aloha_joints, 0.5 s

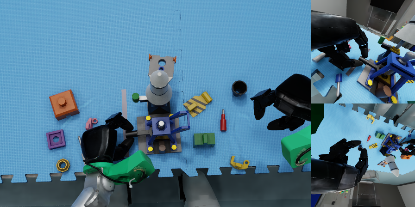R joints -28 -71 24 23 3 -41 26, 285 -210 190, -14 34 -93, 67 72 17, 19, tips -2 70 133, -2 96 131, -43 38 56. L joints -13 28 -40 9 12 19 32, 311 75 38, 33 -49 -81, -93 -3 -36, 15, tips 11 -77 130, 10 -94 131, -37 -38 67. Camera 79 29 1040, 29 -2 -96, -7 -100 0
[-0.230, 0.486, -0.697, 0.153, 0.211, 0.335, 0.551, 0.14, 0.011, -0.077, 0.130, 0.010, -0.094, 0.131, -0.037, -0.038, 0.067, -0.492, -1.233, 0.415, 0.402, 0.047, -0.707, 0.449, 0.18, -0.002, 0.070, 0.133, -0.002, 0.096, 0.131, -0.043, 0.038, 0.056]

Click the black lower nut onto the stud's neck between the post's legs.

[-0.233, 0.477, -0.704, 0.149, 0.222, 0.345, 0.555, 0.00, 0.011, -0.077, 0.130, 0.010, -0.094, 0.131, -0.037, -0.038, 0.067, -0.492, -1.233, 0.415, 0.402, 0.047, -0.707, 0.449, 0.26, -0.002, 0.070, 0.133, -0.002, 0.096, 0.131, -0.043, 0.038, 0.056]
